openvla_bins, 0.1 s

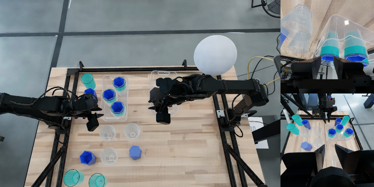R 46 49 776, -66 28 69, 3 -92 40, 26. L -202 97 915, 65 12 75, -39 -79 47, 28. Camera 1018, -1 -43 -90

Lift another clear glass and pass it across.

128 128 128 128 128 128 85 128 136 127 127 127 130 91
